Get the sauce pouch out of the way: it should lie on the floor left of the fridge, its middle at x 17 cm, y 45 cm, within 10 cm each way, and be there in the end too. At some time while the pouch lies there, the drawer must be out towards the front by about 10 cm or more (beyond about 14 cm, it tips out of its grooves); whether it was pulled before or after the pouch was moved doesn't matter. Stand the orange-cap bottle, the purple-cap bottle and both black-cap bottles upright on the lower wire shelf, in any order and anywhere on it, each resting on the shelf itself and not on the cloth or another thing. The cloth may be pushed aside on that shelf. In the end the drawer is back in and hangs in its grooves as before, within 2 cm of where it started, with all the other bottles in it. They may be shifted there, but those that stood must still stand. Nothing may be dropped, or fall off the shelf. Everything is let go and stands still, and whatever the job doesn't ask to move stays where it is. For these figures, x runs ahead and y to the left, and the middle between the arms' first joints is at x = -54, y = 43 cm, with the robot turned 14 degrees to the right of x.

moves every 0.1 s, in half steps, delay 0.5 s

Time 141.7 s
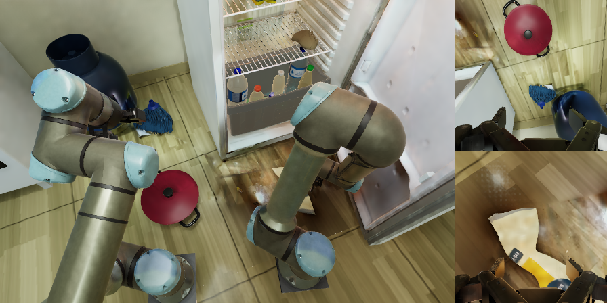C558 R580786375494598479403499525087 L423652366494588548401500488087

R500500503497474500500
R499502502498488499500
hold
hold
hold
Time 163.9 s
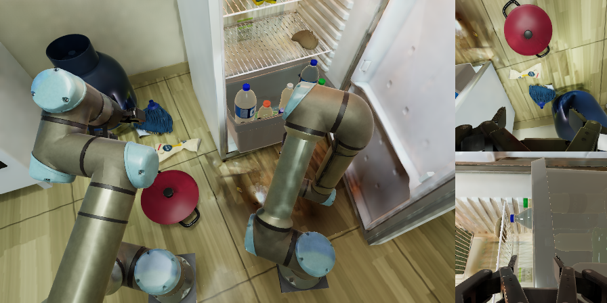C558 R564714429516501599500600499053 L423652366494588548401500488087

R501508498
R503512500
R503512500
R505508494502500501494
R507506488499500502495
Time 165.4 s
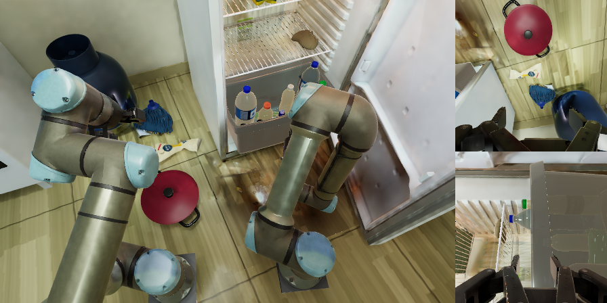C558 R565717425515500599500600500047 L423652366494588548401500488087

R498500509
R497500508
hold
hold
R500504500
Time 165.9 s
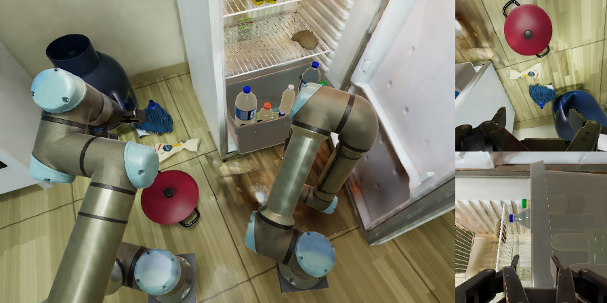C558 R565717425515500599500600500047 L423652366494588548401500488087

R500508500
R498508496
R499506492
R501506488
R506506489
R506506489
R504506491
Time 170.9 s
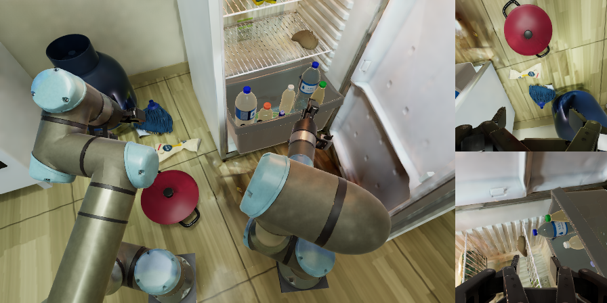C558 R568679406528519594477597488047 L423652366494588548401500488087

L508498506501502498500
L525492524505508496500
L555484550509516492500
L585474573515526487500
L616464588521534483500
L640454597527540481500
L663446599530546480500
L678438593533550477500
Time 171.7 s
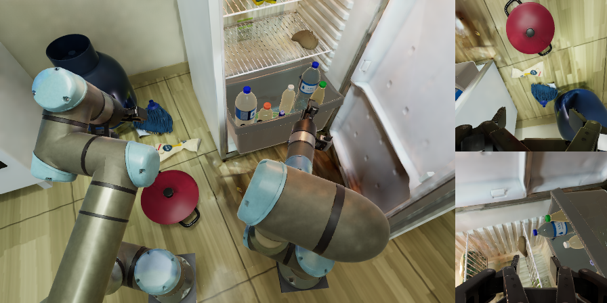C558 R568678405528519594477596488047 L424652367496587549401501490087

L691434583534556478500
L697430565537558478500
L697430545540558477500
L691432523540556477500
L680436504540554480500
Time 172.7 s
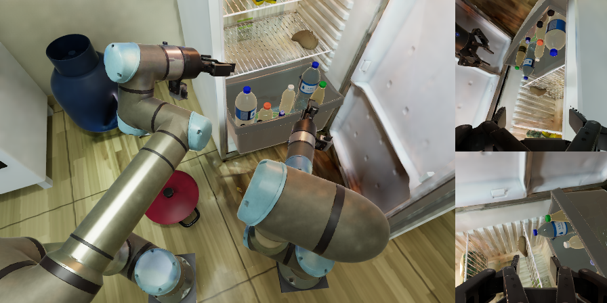C558 R568678405528519594477596488047 L495628401562550561424517563087

L542488482512514494500
L518494493505508496500
L504500498
hold
hold
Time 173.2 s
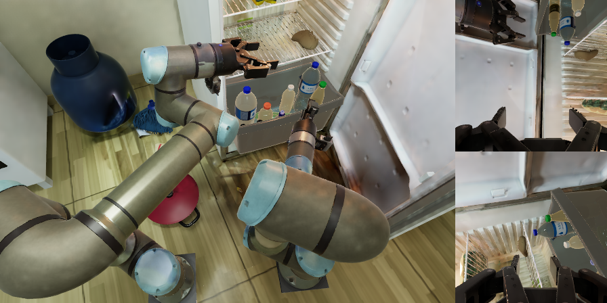C558 R568678405528519594477596488047 L528617395587524543455503589087

hold
hold
R500500503499500502500
R503506510496500505500
R507512520494500508500
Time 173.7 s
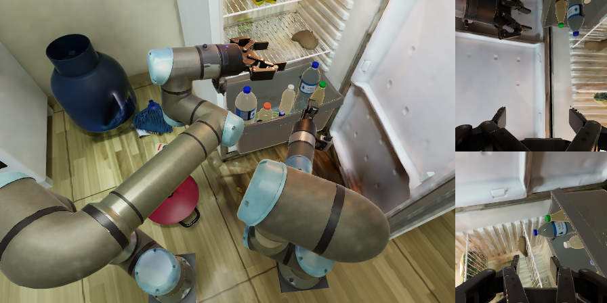C558 R568678405528519594477596488047 L532615393589520540459500591087

R509520532490500513500
R510528543485500516500
R508534552483500519500
R509540557480502523500
R508544562478504526500
R507548563475504529500
R504552564473506529500
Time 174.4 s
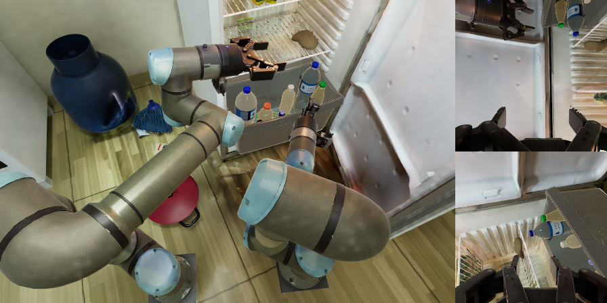C558 R569681409527525593471594484047 L532616393589521540459500591087

R502554564471506531500
R497556560470508530500
R495556556467510530500
R490556550465510529500
R486554545464512528500
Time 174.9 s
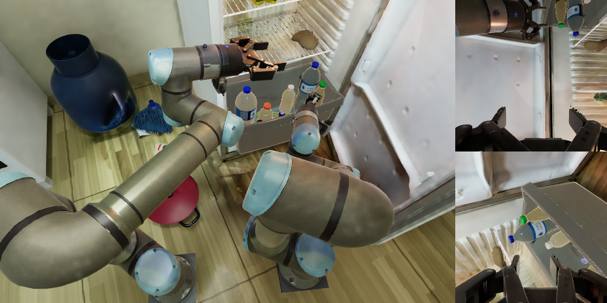C558 R570690423522545587453583469047 L532616393589521540459500591087

R483552539464512528500
R479546531462514527500
R477542523463516525500
R473538515463516522500
R476534509464516518500
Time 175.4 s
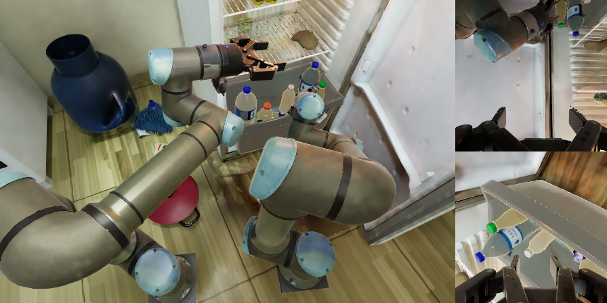C558 R569703435514570570433559455047 L532616393589520540459500591087

R474528505465514516500
R474524498466514515500
R474520495468514513500
R474514491470514510500
R477510490471512508500
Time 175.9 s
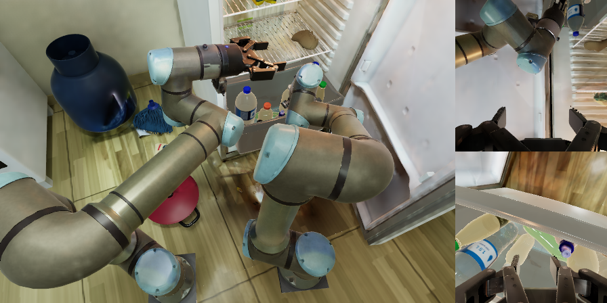C558 R564712441505589546419530450047 L532616393589520540459500591087

R480506490475510506500
R483506489479508504500
R486504489483506502500
R490504493488506503500
R495502496493504502500
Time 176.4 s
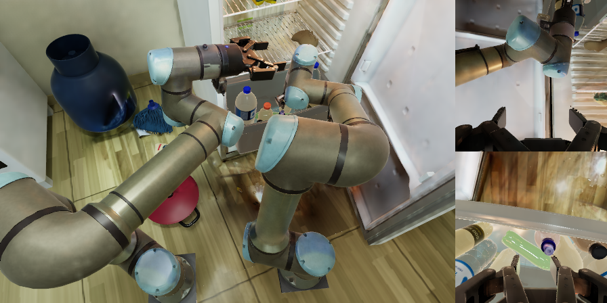C558 R558716440500598521411509455047 L532616393589520540459500591087

R497502498
hold
hold
hold
hold
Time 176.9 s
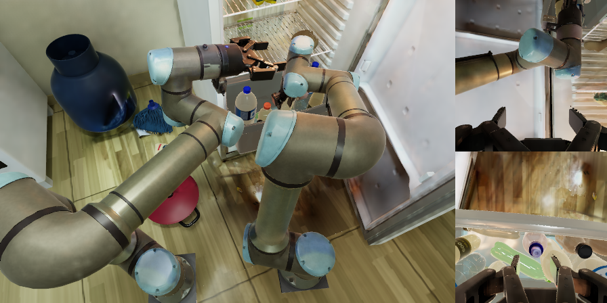C558 R555717438498600508409501459047 L532616393589520540459500591087

R500528500
R501576496
R502596491
R503564492
R504520498
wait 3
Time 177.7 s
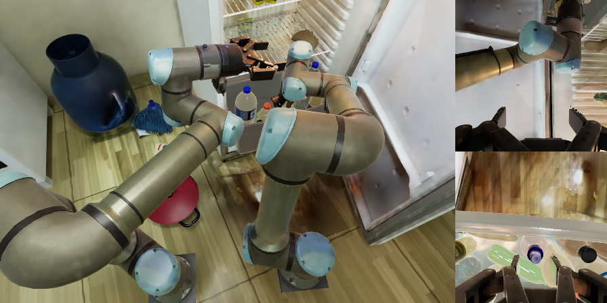C558 R554724437497600507409500460047 L532616393589520540459500591087

R502500501498500499460
R502500501498500499460
R500500500500500500460
R497500500500500500471
R498500499500500500472
R501500498500500500472
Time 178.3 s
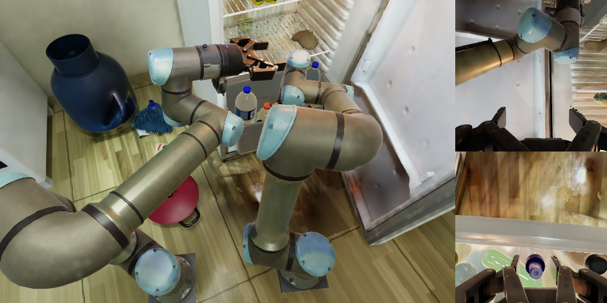C558 R555729437497600507409500460045 L532616393589520540459500591087

hold
R503492502
R510468510
R520432523498504499490
R530392533
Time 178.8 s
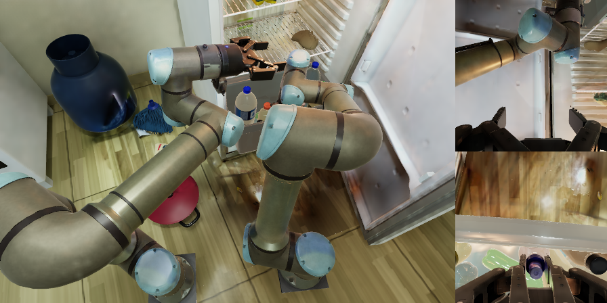C558 R555729437497600507409500460028 L532616393589520540459500591087

R537360533498506499490
R541334526500506500490
R541314516500508500490
R540304500500510500490
R538300483498510499490
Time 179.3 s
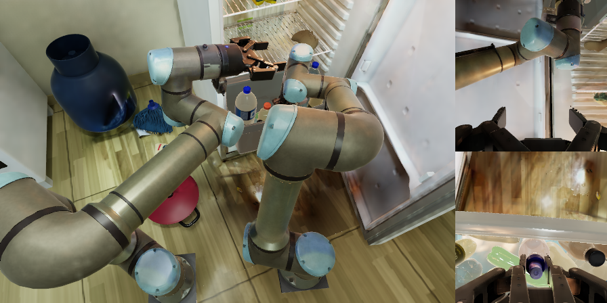C558 R557723439497600506408500460028 L532616393589520540459500591087

R531304466498508499490
R525316454500506497490
R517336448501506498490
R513364447500506500490
R507394455
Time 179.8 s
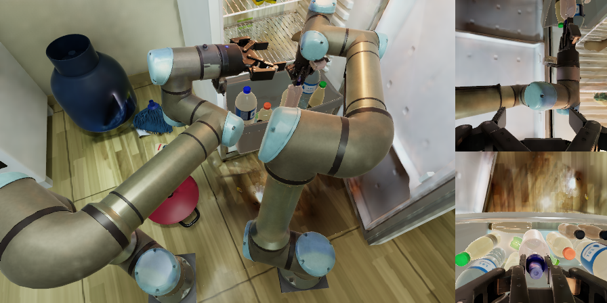C558 R566684443497600505406499466028 L532616393589520540459500591087

R503434470500504500490
R499470484
R500490493
R500494497
R501494498
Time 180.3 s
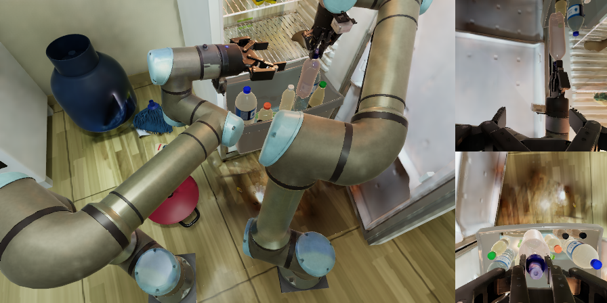C558 R570647433498600504404499471028 L532616393589520540459500591087

R501496498
hold
hold
hold
L510506513500498500500
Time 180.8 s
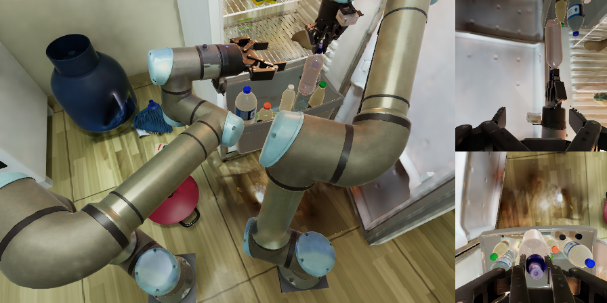C558 R570642430498600504404499472028 L532616393589520540459500591087

L536528542500496500500
L574560584499494502500
L607594617499492502500
L631626632500490500500
L639652631500488500500
L637666617500490500500
L620660594500490500500
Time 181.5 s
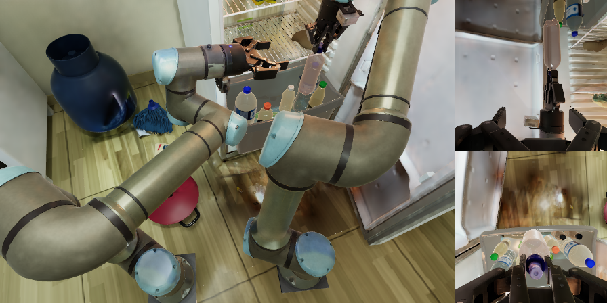C558 R570641430498600504404500472028 L536619398589521541458500591087

L596638566500492500500
L561594539
L528544516
L508512503
hold
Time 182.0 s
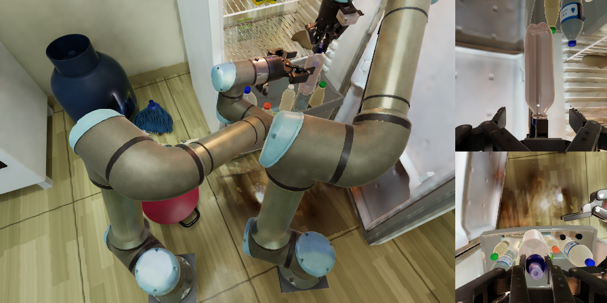C558 R570641430498600504404500472028 L564649426585521548451500587087

hold
hold
L500500500500500500460
L500500500500500500460
L500500500500500500460
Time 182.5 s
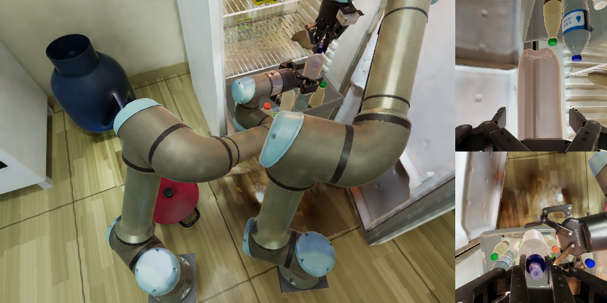C558 R570641430498600504404500472028 L575664433584521551448500586087

L500500500500500500460
L500500500500500500460
L500500500500500500460
R498498499500500500519 L500500500500500500460
R498498499500500500519
R498486499500500500519
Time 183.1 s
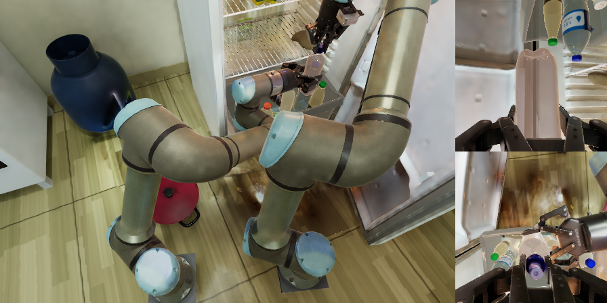C558 R571641430498600504404500472028 L575664432584521551448500586058

R500474500500500500511
R500468503
R500472503
R500472503
R502484501
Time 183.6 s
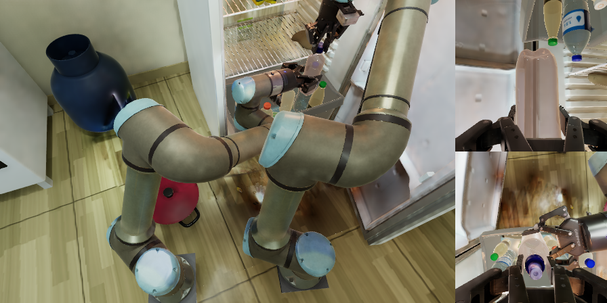C558 R570641430498600504404500472041 L575664432584521551448500586057

R500496503
R502504501
R502504501
R502504501
R500504503
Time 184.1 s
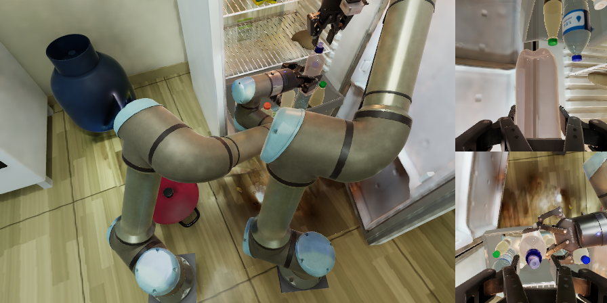C558 R570634430498600505404500472046 L575664432584521551448500586057

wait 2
L499498522500496500490
L491498574500482500490
L477496649499462502490
L456496706499446502490
L432496737499436502490
L407498741500430500490
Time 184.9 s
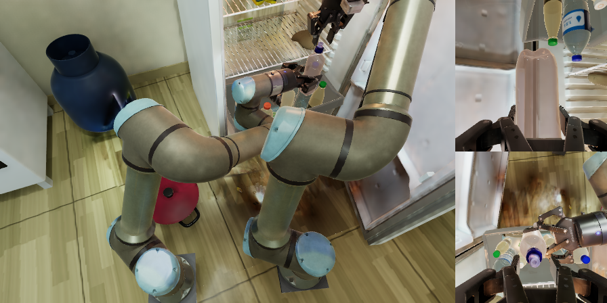C558 R570634430498600504404500472046 L575664433584521551448500586057

L389498722500430500490
L385500684501438498490
L399500636503450500490
L430502582503468500490
L468502536500484500490
